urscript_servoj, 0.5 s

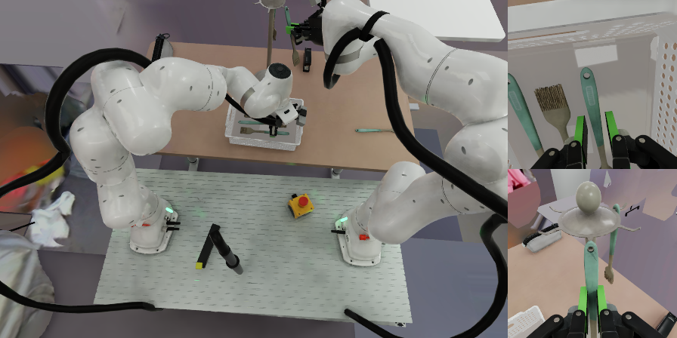R joints 64 -18 -28 -131 79 173 -89, 548 -88 335, 61 67 -42, 74 -67 0, 13. L joints -67 15 15 -122 -4 136 44, 341 -51 18, 0 0 -100, -100 4 0, 27. Camera -258 -5 980, 40 2 -91, 6 -100 0
servoj([1.1243, -0.3106, -0.4919, -2.2835, 1.3822, 3.0198, -1.5508]) # right
rq_move(218) # right
servoj([-1.1739, 0.2535, 0.2533, -2.1251, -0.0700, 2.3766, 0.7684]) # left
rq_move(175) # left

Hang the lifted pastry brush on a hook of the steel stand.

servoj([1.1352, -0.3072, -0.4959, -2.2781, 1.4138, 3.0292, -1.5800]) # right
rq_move(247) # right
servoj([-1.1734, 0.2520, 0.2528, -2.1266, -0.0700, 2.3771, 0.7685]) # left
rq_move(183) # left
